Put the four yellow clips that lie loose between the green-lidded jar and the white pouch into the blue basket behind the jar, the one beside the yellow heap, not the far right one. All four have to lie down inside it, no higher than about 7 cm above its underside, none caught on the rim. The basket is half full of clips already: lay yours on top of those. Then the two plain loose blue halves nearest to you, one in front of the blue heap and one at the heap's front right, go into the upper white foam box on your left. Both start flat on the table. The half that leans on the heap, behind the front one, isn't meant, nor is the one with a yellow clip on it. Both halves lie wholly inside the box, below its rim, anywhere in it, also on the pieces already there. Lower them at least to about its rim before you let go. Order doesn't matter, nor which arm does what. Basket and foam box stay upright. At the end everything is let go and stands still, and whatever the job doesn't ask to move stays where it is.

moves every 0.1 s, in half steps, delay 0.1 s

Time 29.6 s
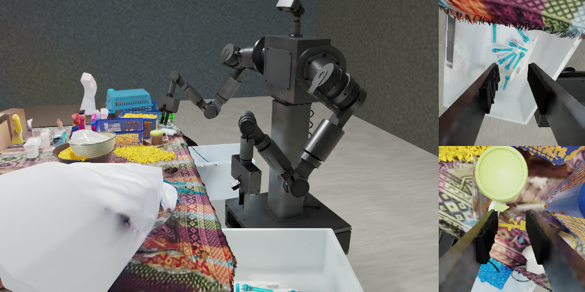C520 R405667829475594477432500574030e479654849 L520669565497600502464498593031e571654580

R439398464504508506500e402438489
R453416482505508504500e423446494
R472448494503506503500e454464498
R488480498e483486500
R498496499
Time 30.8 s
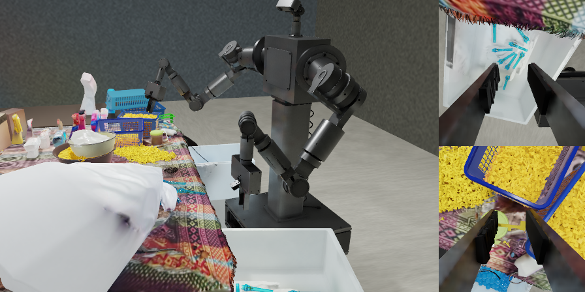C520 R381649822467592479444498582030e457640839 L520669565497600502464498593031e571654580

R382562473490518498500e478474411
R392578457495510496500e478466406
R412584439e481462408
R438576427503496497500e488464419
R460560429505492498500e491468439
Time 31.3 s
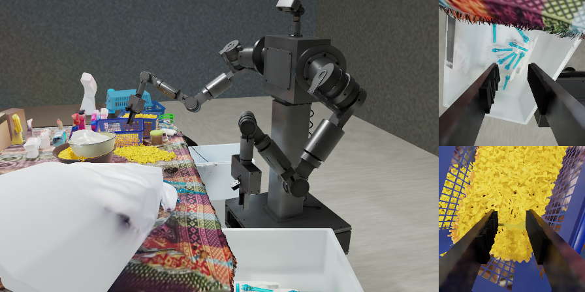C520 R354670811467592480450501587030e452633819 L520669565497600502464498593031e571654580

R478534451503494499500e494478464
R493512478e497490486
R500502496
hold
hold
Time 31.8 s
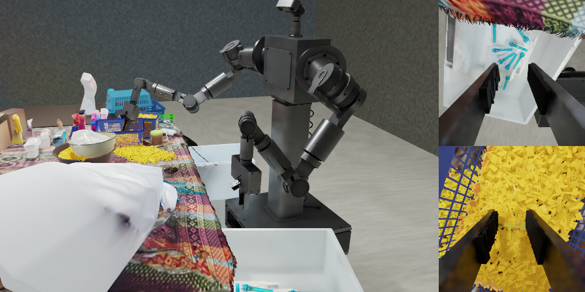C520 R352674805468593481448500586030e451630812 L520669565497600502464498593031e571654580

hold
R500500500500500500514
R500500500500500500511
hold
hold
hold
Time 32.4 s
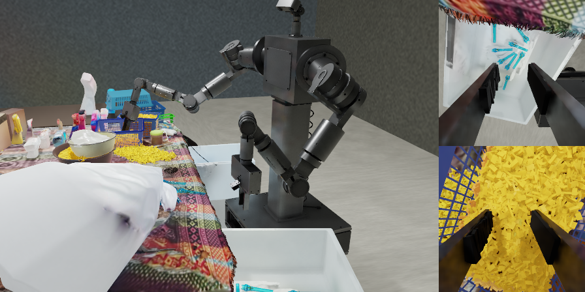C520 R352674805468593481448500586042e451629812 L520669565497600502464498593031e571654580

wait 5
R501494503e499498497
R507478511500504500500e500494489
R513460522502510501500e502490477
R523446534503514499500e505486465
R539438543501520498500e505482457
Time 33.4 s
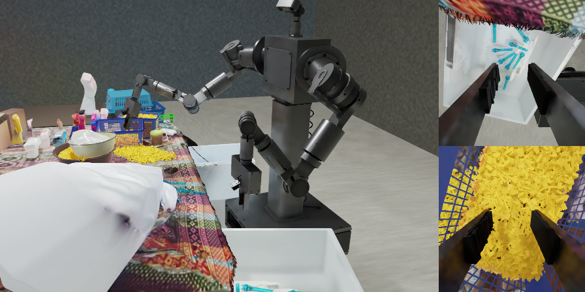C520 R354668809468593483453499588042e452628809 L520669565497600502464498593031e571654580

R556436549500526496500e508480450
R575442552497530492500e509478448
R591450549493534489500e510476446
R607462540489536485500e512474447
R615472529485536484500e513474449
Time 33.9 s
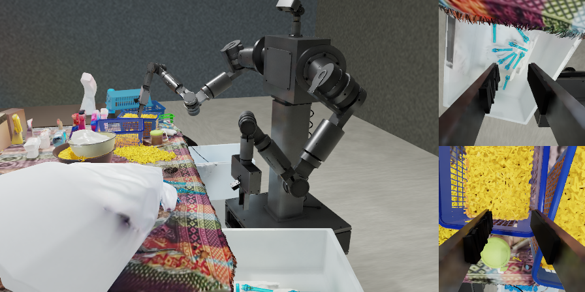C520 R374653823472595490479505598042e454622796 L520669565497600502464498593031e571654580

R616482516485534484500e513474454
R607488504483530483500e514476458
R594492495484526485500e510480467
R571496493487520489500e509486476
R541498494492510493500e506490485
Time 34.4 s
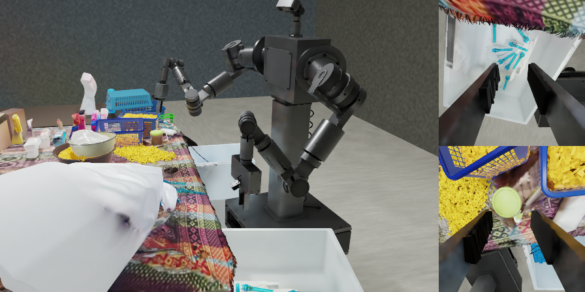C520 R404650826484597482511520597042e457616785 L520669565497600502464498593031e571654580

R514498497e502496494
hold
hold
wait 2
R499506504502502501500e505510504
R494522517509506504500e518538515
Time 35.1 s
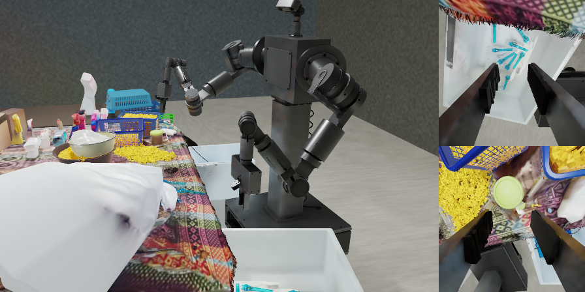C520 R406650826484597481513521597042e460619786 L520669565497600502464498593031e571654580

R490542533515510506500e534570530
R491560541521510508500e551596547
R495572543522510508500e568612562
R501578537522508510500e584614577
R508582529520506510500e595608587
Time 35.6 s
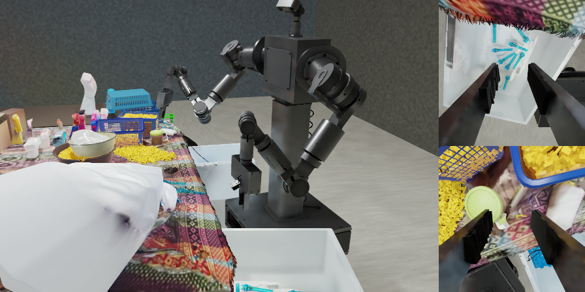C520 R403663834475597498520508598042e471637796 L520669565497600502464498593031e571654580

R521584519514502508500e597596594
R531580509509500505500e595578594
R535570503e584558583
R532556499e565538565
R522534500e541520539
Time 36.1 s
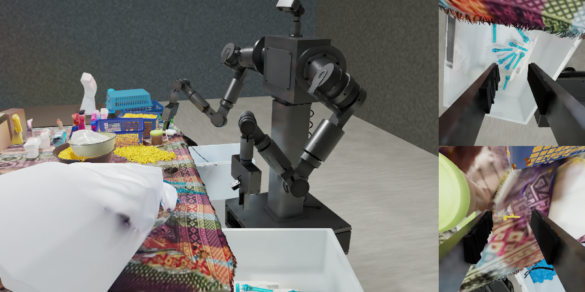C520 R410684836470595506522501598042e494659818 L520669565497600502464498593031e571654580

R508514501e518508515
hold
hold
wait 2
R497510501
R495518502
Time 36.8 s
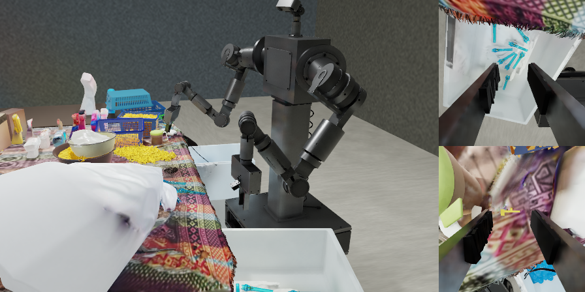C520 R410687836470595507522500598042e498661822 L520669565497600502464498593031e571654580

R496522500
R494524500
R493524502e510506514
R495524502e509506516
R494522504
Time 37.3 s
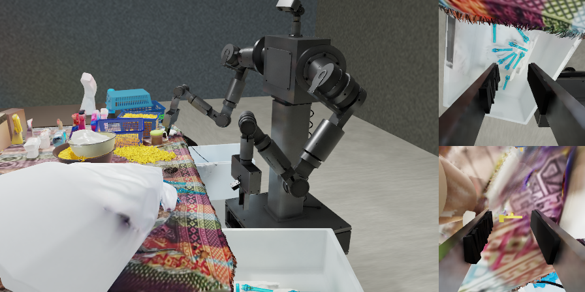C520 R409693836470595507522500598042e499661823 L520669565497600502464498593031e571654580

R495522502
R496516500
R498510499
R500504500500500500485
R500502500500500500485
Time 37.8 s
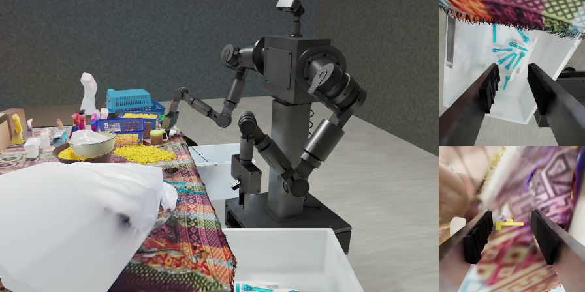C520 R408696837470595507522500598033e500662824 L520669565497600502464498593031e571654580

R500500500500500500494
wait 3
R500502500
hold
R500504500e503502514
R500504500e505504515
hold
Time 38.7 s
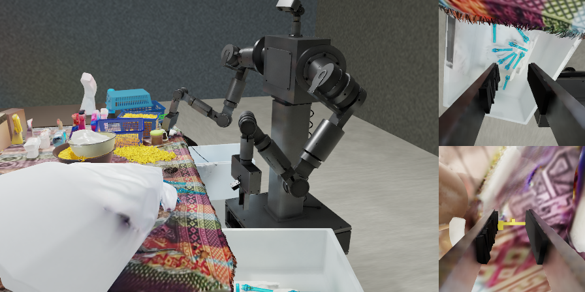C520 R407696837470595507522500598030e501662825 L520669565497600502464498593031e571654580

hold
R503490499
R506478500
R504480500
R504480500
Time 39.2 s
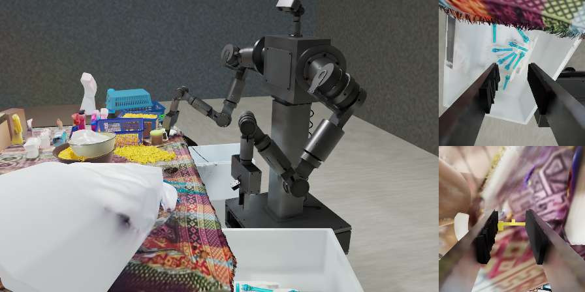C520 R409694837470595507522500598029e500662826 L520669565497600502464498593031e571654580

R507476498
R503484499
R503484499e496502516
R507476498e493500519
R504486501
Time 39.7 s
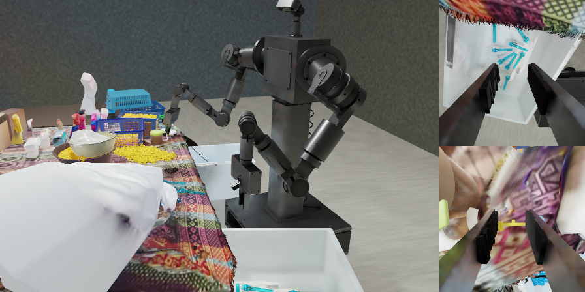C520 R410688836470595507522500598029e498662827 L520669565497600502464498593031e571654580

R502486501
R507476498
R503484499
R503486499
R507478498e491500518
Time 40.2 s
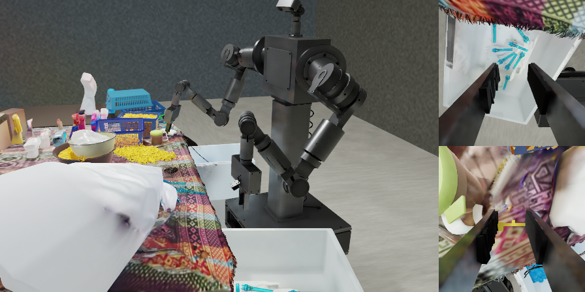C520 R412684836470595507522500598029e497662828 L520669565497600502464498593031e571654580

R503484499e493500523
R499496504
hold
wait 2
R492488503e489496489
R475458510502500501500e456482464
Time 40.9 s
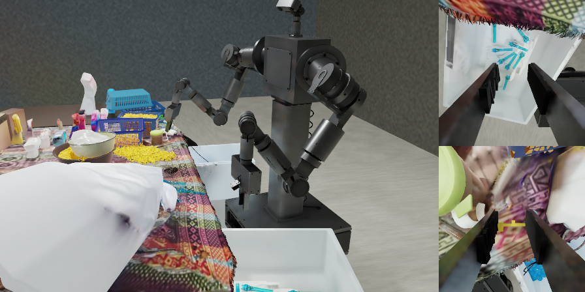C520 R412681836470595507522500598029e492659828 L520669565497600502464498593031e571654580

R461424513502498501500e420462435
R462404511498496499500e399442421
R470404506493496497500e397430423
R478418500489496496500e413430437
R487448495492498499500e444452462
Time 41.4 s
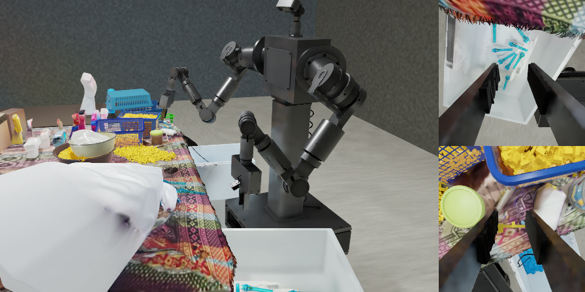C520 R404659839473596503518502598029e474649814 L520669565497600502464498593031e571654580

R495478496e480482484
R500496500
hold
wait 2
R491498496e496498500
R468496488501498503500e490494505
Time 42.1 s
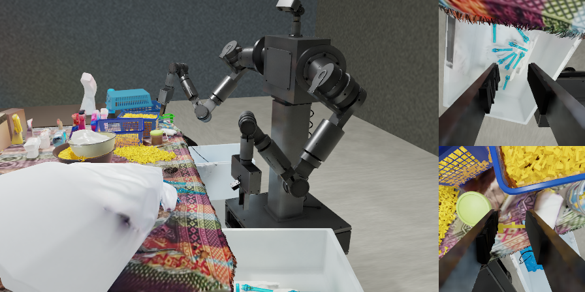C520 R403657838472596502518503598029e468644811 L520669565497600502464498593031e571654580

R438490477504496506500e482490508
R415488464505496508500e474486512
R399488451507496511500e471484515
R390492441507494511500e466480517
R388498434505496510500e463478520
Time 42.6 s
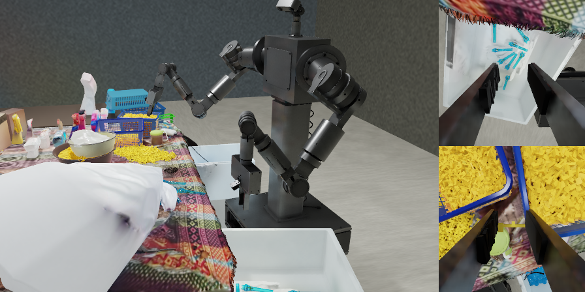C520 R379655827464593505514500599029e462640814 L520669565497600502464498593031e571654580

R393508432503500508500e461476524
R401522433503502508500e462476526
R413534442502504505500e464476527
R427544455499508502500e466476528
R440550471499512502500e470478527
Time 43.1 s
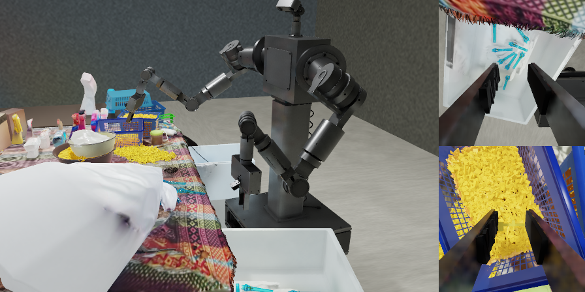C520 R356661811459591507517499599029e453635819 L520669565497600502464498593031e571654580

R454552485500512500500e476480523
R465548495499512497500e480482520
R478536502499510497500e484486515
R488520504e492494510
R496508500e499498504
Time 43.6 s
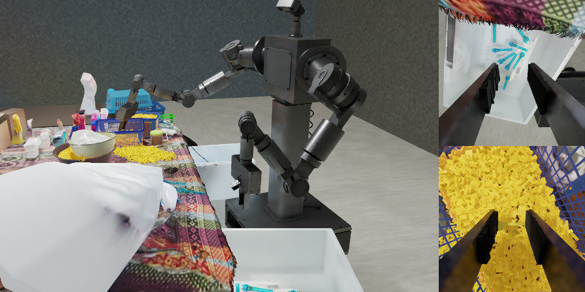C520 R346673808461591511526500596029e447630825 L520669565497600502464498593031e571654580

hold
hold
hold
hold
R500500500500502500508
R500500500500502500508
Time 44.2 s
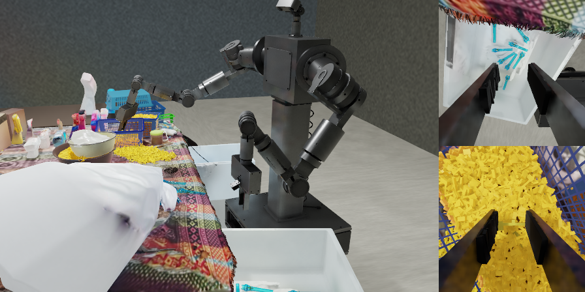C520 R345673808461591511527500596034e447630825 L520669565497600502464498593031e571654580

hold
hold
hold
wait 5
R496444499e487480489
R496344499e463440462
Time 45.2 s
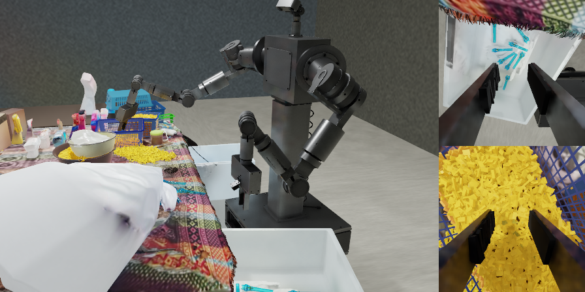C520 R345671808461591511527500596037e447629824 L520669565497600502464498593031e571654580

R498326499e460432459
R499412497e482464480
R498480499
hold
hold
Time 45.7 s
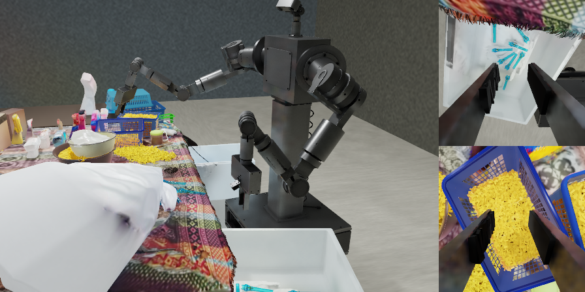C520 R345647808461591511527500596037e441619819 L520669565497600502464498593031e569654582

hold
L482506514500504500500e493500508
L435522559501516503500e476498529
L385542619503530503500e457494558
L353554673504540506500e441486583
L344556715501546509500e435478599
L355552736498550510500e434470608
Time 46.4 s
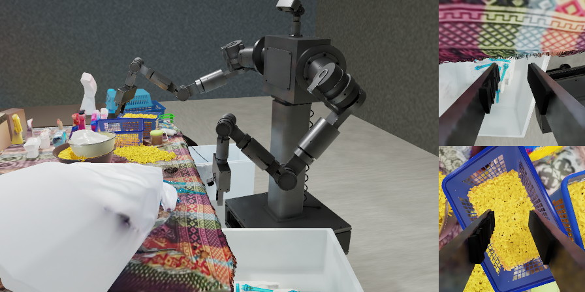C520 R345647808461591511527500596037e441619819 L489681601493600505492495600031e560651596

L378544734495548513500e441464606
L406532710494540515500e453464596
L438520665496532511500e465468576
L467508599495520507500e480478548
L488502536497508503500e493490519
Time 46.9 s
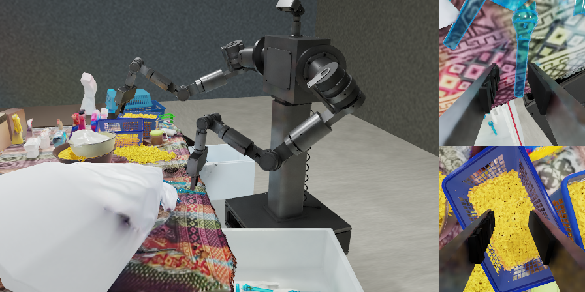C520 R345647808461591511527500596037e441619819 L466688649484599504526500597031e549644617

L498500506
hold
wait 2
L498510499
L496522499
L497526497500502500500
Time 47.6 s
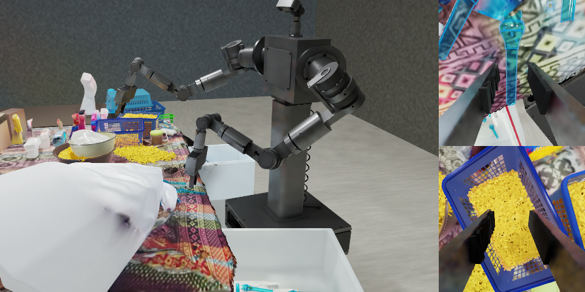C520 R345647808461591511527500596037e441619819 L465691650483599504526500596031e548643619

L497526497500504500500
L499514497
L498514499
L497518501
L500512500
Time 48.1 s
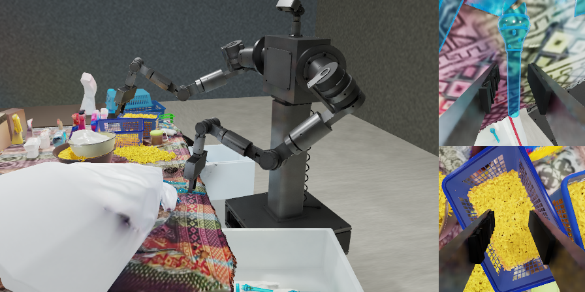C520 R345647808461591511527500596037e441619819 L464696649483598505528500596031e549644618

L500508500
L497508501
L500504500500500500477e497498490
L500502500500500500477e497498490
L499500497500500500493
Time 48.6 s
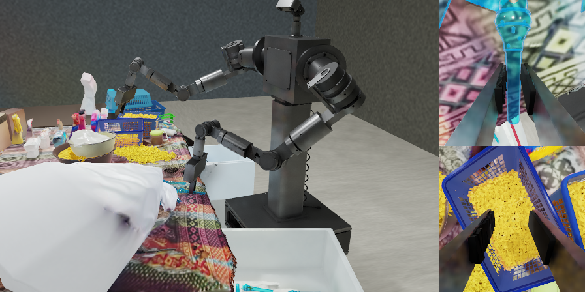C520 R345647808461591511527500596037e441619819 L464697650483598504528500596015e549644617

L500500500500500500494
L500500500500500500494
L500500500500500500494
L502488501
L504476500
L503484499
L503484499
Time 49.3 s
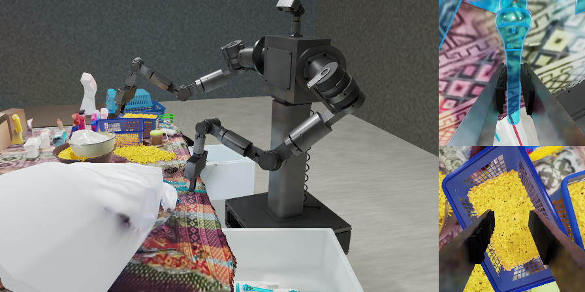C520 R345647808461591511527500596037e441619819 L465694649483599504528501596015e548644617

L504476500
L500484500
L500484500
L504476500
L502484501
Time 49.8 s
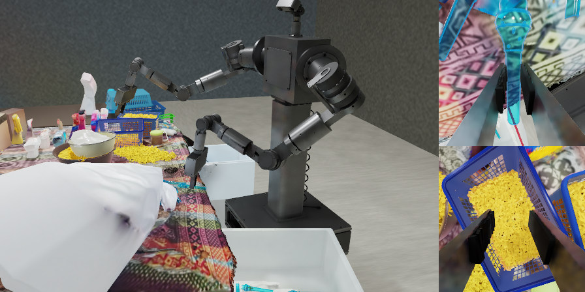C520 R345647808461591511527500596037e441619819 L466689649484599504528501596015e548643616

hold
hold
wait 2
L508502497e504504495
L526504486503502499490e518516486
L550508474503504497490e536530473
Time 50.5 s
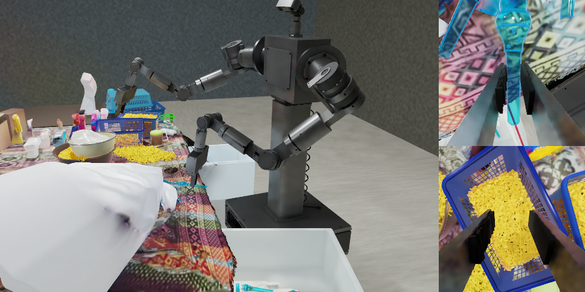C520 R345647808461591511527500596037e441619819 L468688648484599505529500596014e551645614

L572508463505506498490e553540462
L589506452505506498490e569546453
L603506443503506499490e577548448
L611500439503508499490e585544444
L613496438503510499490e586538447
